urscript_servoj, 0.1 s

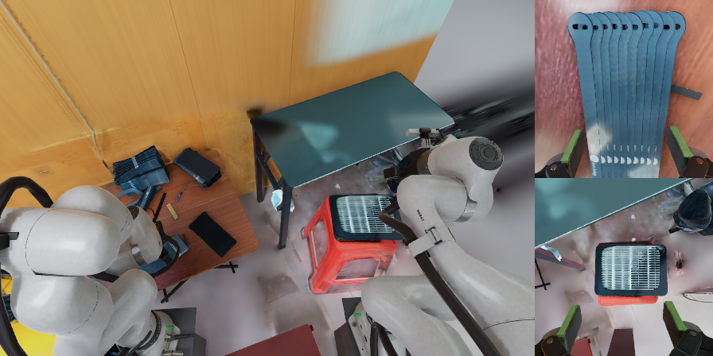R joints -4 -63 -8 -161 -2 126 -6, 347 -446 389, 47 2 -88, -1 -100 -2, 91. L joints 50 -3 -58 -175 -29 172 -110, 277 385 17, -1 -2 -100, 74 68 -2, 91. Camera -152 -7 1140, 57 -3 -82, -6 -100 -1
servoj([-0.0672, -1.0911, -0.1447, -2.8016, -0.0386, 2.1920, -0.1067]) # right
rq_move(0) # right
servoj([0.8673, -0.0523, -1.0114, -3.0593, -0.5127, 3.0040, -1.9166]) # left
rq_move(0) # left

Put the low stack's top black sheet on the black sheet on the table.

servoj([0.8662, -0.0523, -1.0123, -3.0591, -0.5163, 3.0040, -1.9166]) # left
